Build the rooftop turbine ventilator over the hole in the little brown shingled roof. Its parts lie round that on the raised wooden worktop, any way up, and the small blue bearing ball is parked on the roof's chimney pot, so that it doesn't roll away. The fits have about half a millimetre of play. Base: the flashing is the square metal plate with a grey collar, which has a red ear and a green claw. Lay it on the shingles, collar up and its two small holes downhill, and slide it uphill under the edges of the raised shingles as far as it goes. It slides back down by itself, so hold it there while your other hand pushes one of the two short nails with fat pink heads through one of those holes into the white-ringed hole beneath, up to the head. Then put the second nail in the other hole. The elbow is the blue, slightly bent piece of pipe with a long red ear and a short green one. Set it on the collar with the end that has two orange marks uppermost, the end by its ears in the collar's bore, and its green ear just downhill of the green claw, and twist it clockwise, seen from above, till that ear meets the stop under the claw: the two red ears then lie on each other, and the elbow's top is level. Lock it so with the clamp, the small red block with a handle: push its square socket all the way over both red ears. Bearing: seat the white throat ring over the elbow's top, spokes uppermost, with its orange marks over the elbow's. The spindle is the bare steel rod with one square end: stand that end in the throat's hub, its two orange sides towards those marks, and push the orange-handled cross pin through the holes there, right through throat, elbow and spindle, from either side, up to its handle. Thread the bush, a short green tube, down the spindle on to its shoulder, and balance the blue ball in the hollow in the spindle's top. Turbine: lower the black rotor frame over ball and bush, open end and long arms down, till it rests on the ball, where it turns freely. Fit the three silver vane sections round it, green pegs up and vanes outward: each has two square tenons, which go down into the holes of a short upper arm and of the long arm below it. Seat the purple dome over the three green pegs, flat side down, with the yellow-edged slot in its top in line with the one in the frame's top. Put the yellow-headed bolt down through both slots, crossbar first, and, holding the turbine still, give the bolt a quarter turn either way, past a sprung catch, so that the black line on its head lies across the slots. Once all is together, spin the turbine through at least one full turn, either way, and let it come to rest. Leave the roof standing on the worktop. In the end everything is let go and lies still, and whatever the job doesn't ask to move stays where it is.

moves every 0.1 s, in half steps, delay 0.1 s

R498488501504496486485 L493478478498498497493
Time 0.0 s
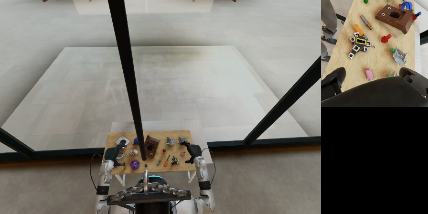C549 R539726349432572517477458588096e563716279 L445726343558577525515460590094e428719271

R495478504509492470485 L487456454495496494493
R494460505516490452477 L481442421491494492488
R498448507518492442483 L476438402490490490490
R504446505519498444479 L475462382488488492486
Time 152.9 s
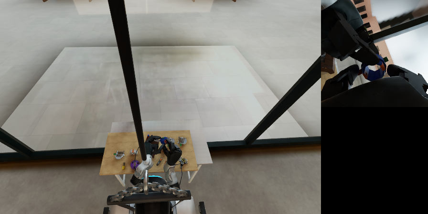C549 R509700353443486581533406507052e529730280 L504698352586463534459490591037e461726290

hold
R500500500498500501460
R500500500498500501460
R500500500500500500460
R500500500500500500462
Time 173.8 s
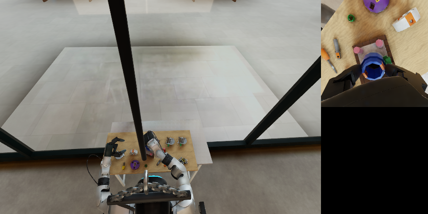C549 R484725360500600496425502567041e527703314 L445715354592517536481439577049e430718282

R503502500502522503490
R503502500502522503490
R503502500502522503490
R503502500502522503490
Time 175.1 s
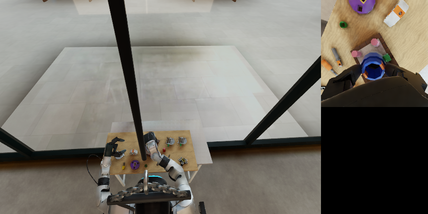C549 R484725360496600498439499580042e525705313 L445715354592517536481439577049e430718282

R500500500500500500517
R497498500503498500512
R498498501503498500509
R497498500503498500507
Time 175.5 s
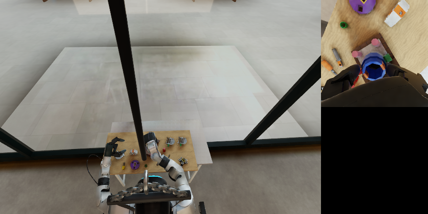C549 R484726360496600497440500580050e525705313 L445715354592517536481439577049e430718282

R498496501502498499506
R498498501500498500505
R498498501500500500505
R498498501500500500505
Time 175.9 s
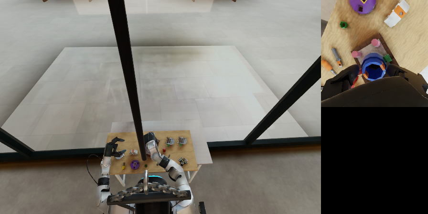C549 R484726360496600498439499579051e525705313 L445715354592517536481439577049e430718282

R500498500500500500505
R500498500500500500505
R500500500500500500505
R500488500500500500505
R501476502500500500505
R503462500498500501505
R504454502498500501505
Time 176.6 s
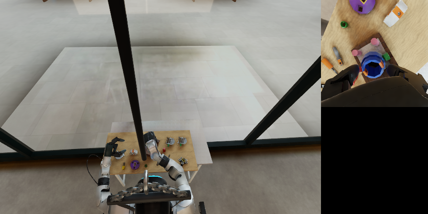C549 R484722360496600498439499580051e525703314 L445715354592517536481439577049e430718282

R515456516509490495496
R526462533520480489500
R542474546531466481493
R541480549535454477494
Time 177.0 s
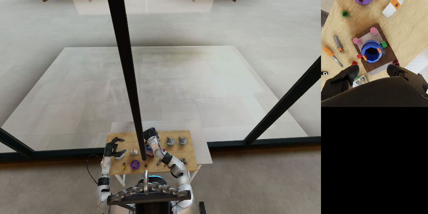C549 R489715366502600509432495573051e530699316 L445715354592517536481439577049e430718282

R545490541533446477489
R537502527528438478490
R541516510521434481486
R542532495514432482490
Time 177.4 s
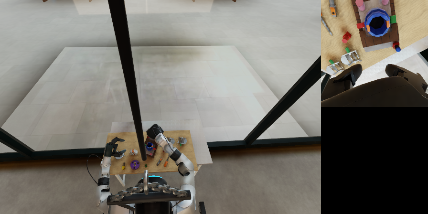C549 R497714373510594532411494545039e540696316 L445715354592517536481439577049e430718282

R542546469500430487487
R541554452493430491491
R545562441483440498494
R542566436477448500500
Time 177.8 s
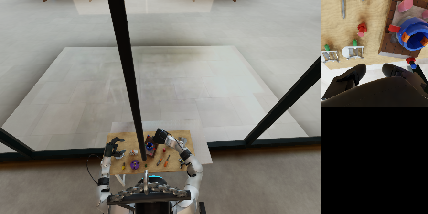C549 R505722367502594534400500505028e549695313 L445715354592517536481439577049e430718282

R530562451480468501500
R524560466484482500500
R513538484491494502500
R510516497
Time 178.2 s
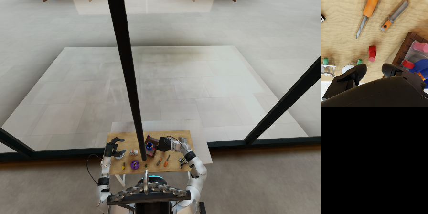C549 R509732360498597526401501489027e552696311 L445715354592517536481439577049e430718282

R504504499
hold
hold
hold
hold
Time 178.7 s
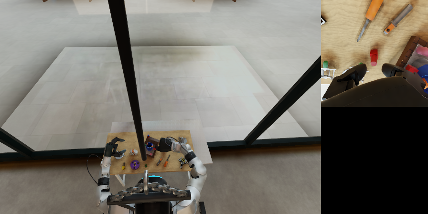C549 R510732360498597525401501489027e553696311 L445715354592517536481439577049e430718282

hold
hold
hold
hold
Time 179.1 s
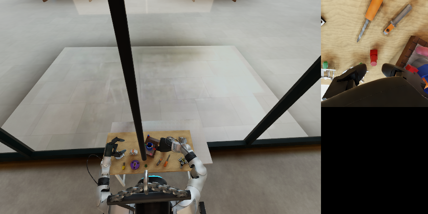C549 R510732360498597525401500490027e553696311 L445715354592517536481439577049e430718282

hold
hold
R503510500
R504518502498500501500
R505524503
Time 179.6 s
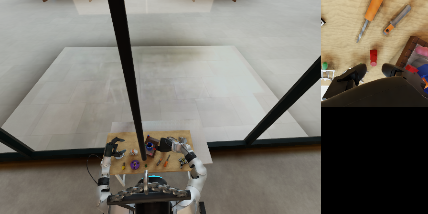C549 R510733360496597524400498490027e553697311 L445715354592517536481439577049e430718282

R502522503
R501522502
R500520500
R500522500
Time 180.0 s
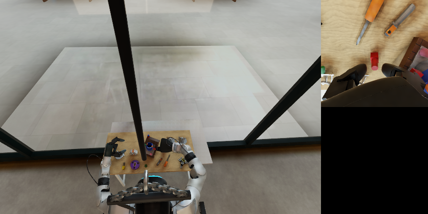C549 R510736360496597524400498490027e552698311 L445715354592517536481439577049e430718282

R500522500
R500516500
R500510500
R499504498
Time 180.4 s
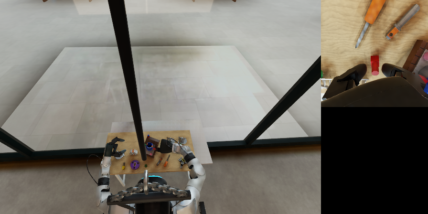C549 R510738360496597524400498491027e551699311 L445715354592517536481439577049e430718282

R499504498
R499504498
R497504500500498497474
R497504500500498497474
R499502498500498500484
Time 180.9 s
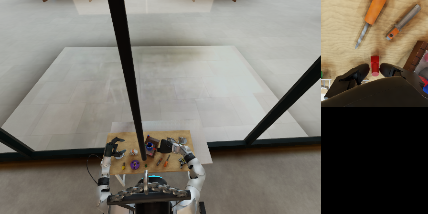C549 R510739360496597524400498490015e551699311 L445715354592517536481439577049e430718282

R500500500500498500492
R500500500500500500492
R501500502500500500492
hold
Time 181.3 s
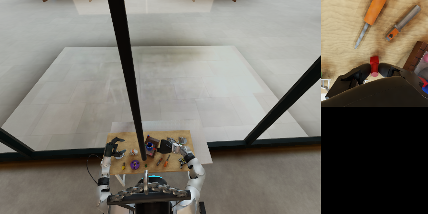C549 R510739360496597524401498490011e551699311 L445715354592517536481439577049e430718282

hold
hold
hold
R500486500
R500474500
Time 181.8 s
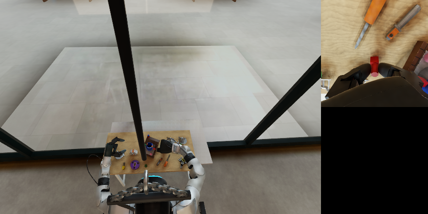C549 R510739360496597524401499490011e552698310 L445715354592517536481439577049e430718282

R481434495502504519492
R459398494505506542492
R444384488506512562492
R450392486502518570492
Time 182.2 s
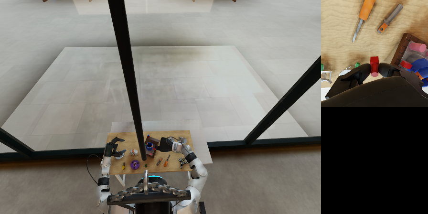C549 R507729359486596525401487492011e554698309 L445715354592517536481439577049e430718282

R460402485497524571492
R470402491495526571492
R484412492488528568492
R492424493485530568492
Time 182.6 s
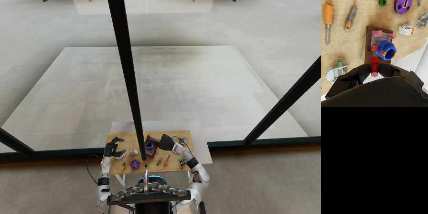C549 R500713357450582527416447509011e557704304 L445715354592517536481439577049e430718282

R500438497478530566492
R507452499476530563492
R514468502470530559492
R518478504468532556492
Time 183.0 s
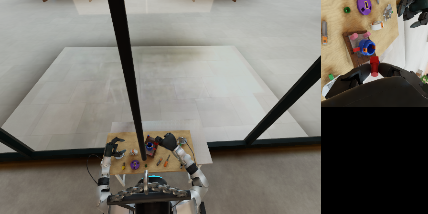C549 R500707356430566527440425529011e556710300 L445715354592517536481439577049e430718282

R519494505464532554492
R523502507461532551492
R522520505459530548492
R521528504458530546492
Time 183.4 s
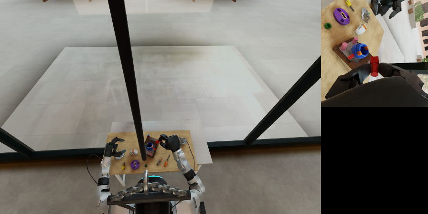C549 R503706357417548529474421556011e552717295 L445715354592517536481439577049e430718282

R517540499455528546492
R516546498454530544492
R509556493451528541492
R503562488451528539492
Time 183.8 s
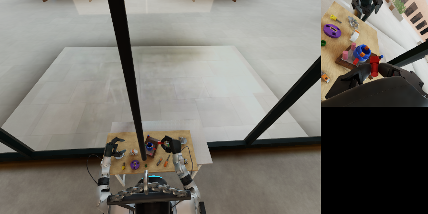C549 R505715358412531534510441580011e545724289 L445715354592517536481439577049e430718282

R495568481449524535492
R491572476448524534492
R487562477456518528492
R484550477466512522492
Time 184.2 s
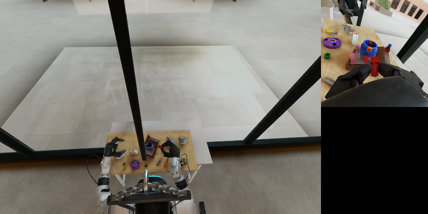C549 R504727355411524540533472590011e538728285 L445715354592517536481439577049e430718282

R484532482479506512492
R484524487483504508492
R487514490491500505492
R488508492
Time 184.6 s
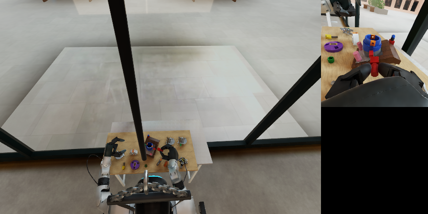C549 R503731354412523541538484591011e535729283 L445715354592517536481439577049e430718282

R491502492
R491502492
R491500492
R491500492
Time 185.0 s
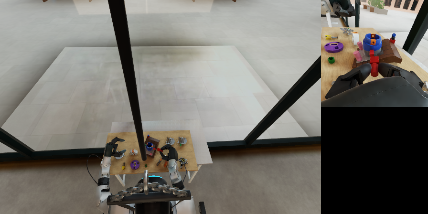C549 R503732354412523541538485591011e535729283 L445715354592517536481439577049e430718282

R491500495
R492498496
R496498498
hold
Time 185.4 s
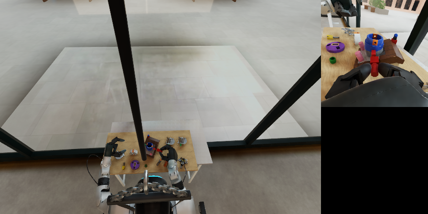C549 R502732353411523540537485592011e535729282 L445715354592517536481439577049e430718282

hold
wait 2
R494502502496500498492
R490502503492500499492
R491502505493500498492
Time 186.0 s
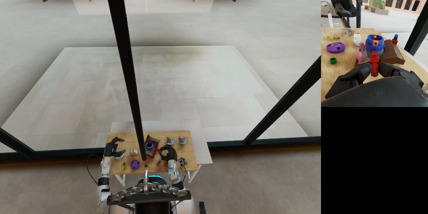C549 R501731353411523539537486592011e534729283 L445715354592517536481439577049e430718282

R497502502
hold
R498502501
R497502502
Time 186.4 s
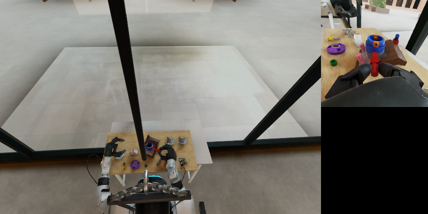C549 R500732353411524539537488592011e534729284 L445715354592517536481439577049e430718282

R495500504
R495500504
R495502504
R497502505
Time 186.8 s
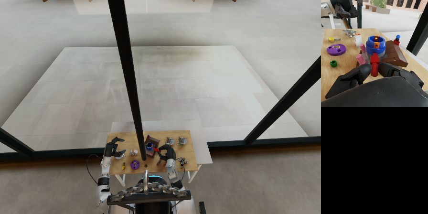C549 R500731353411524539537488592011e533729284 L445715354592517536481439577049e430718282

R495502504
R495500504
R494500505
R492500503
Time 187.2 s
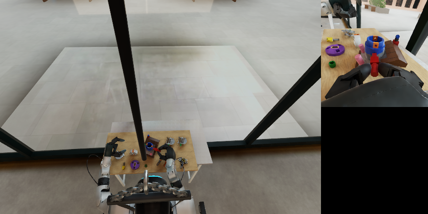C549 R499731354411524539537488592011e532728285 L445715354592517536481439577049e430718282

R491502505
R488500504
R485500507
R485502507
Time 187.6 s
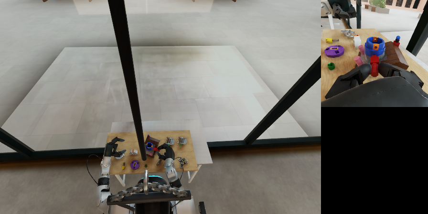C549 R497731354411524539537488592011e531728286 L445715354592517536481439577049e430718282

R491502505
R494502502
R500500500
hold
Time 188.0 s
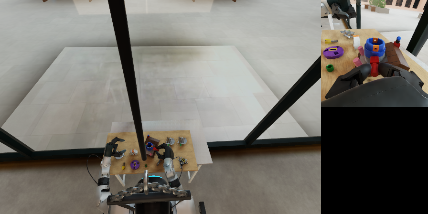C549 R496731355411524539537488592011e530728286 L445715354592517536481439577049e430718282

R500500497
R502500499
R502500499500500500521 L508492501507502515505
R500500500500500500521 L517484505514504527505
R500500500500500500515 L528484506522506544506
R500500500500500500511 L535488505525508554506
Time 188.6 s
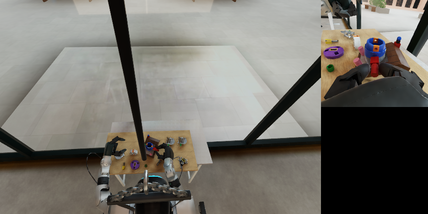C549 R496731355411524539537488592018e530728286 L447713354590526536491432573050e429716283

R500500500500500500508 L537496504527508560507
R500500500500500500507 L538500503530510560507
R508490497500500500506 L536506500530514560508
R515480493500500500505 L534510498530514560507
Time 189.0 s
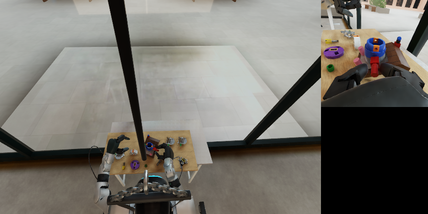C549 R496731355411524539537488592022e531728286 L452712355579548537517423562052e428714286

R524470491500502500505 L533514497530516560508
R533466490499502498505 L532518495530518560507
R525476493499502498505 L529522495527520560507
R513488497 L525526493526522559507
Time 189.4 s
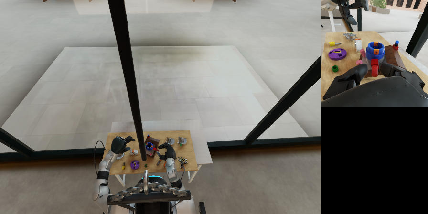C549 R500726352411524538536488592022e533728286 L458714355559569541555428542055e427710288

R504496502 L519532492524522560508
R505498503 L517536492523524561507
R505498503 L509540493520524561507
R504498505 L504540492519526559506
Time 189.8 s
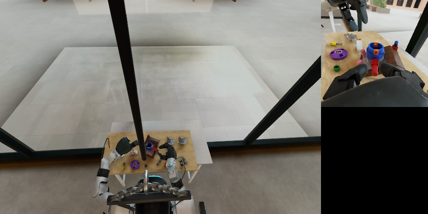C549 R500726352411524538537488592023e533728286 L461720354538581545583448523058e426707290

R502498503 L495546491516526559506
L488548492513524558505
L484546492509522554505
L482542494507518548505
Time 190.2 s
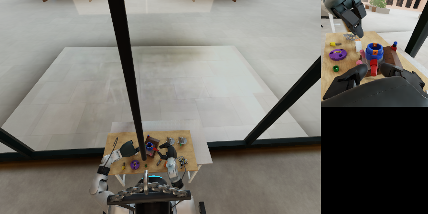C549 R500725353411524539537488592023e533728287 L459726353518586548597476507059e425704292

L482538496504514538505
L483534498502510529505
L489522499500504516500
L491510502501500507500
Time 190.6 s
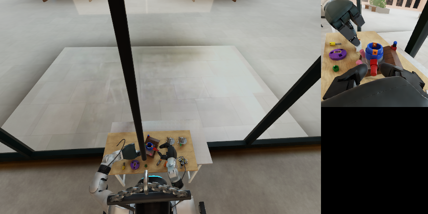C549 R501726353411524539537488592023e533728287 L457733351502587549600499497059e425703293

L495500504
L497498502
L498496504
L498496504
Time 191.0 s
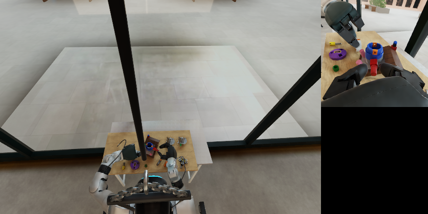C549 R501726353411524539537488592023e533728287 L456733351501587549600500497059e425703293

L500496503
L500496503
L500496503
hold
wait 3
